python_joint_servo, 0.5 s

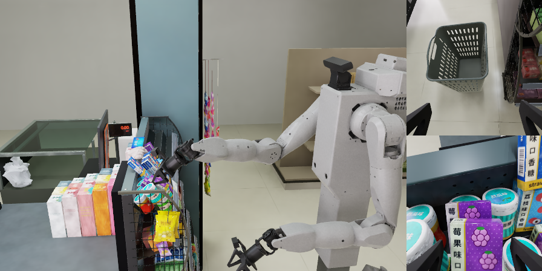R joints -55 13 19 48 -46 -42 -57, 892 23 142, 71 -18 -68, -27 -96 -2, 68. L joints -5 8 -1 -96 0 39 1, 600 280 -161, 78 6 -62, -3 -99 -14, 89. Torso joints -63. Base. Camera 862 1423 846, -12 -93 -34, -99 12 0
right.servo_j([-0.964, 0.225, 0.340, 0.831, -0.796, -0.742, -0.993])
right.gripper.move(0.068)
left.servo_j([-0.092, 0.148, -0.013, -1.670, -0.007, 0.679, 0.011])
left.gripper.move(0.089)
torso.move(-0.063)
base.move(0.000, 0.000, 0.000)

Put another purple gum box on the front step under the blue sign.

right.servo_j([-1.010, 0.198, 0.418, 0.742, -0.847, -0.674, -0.987])
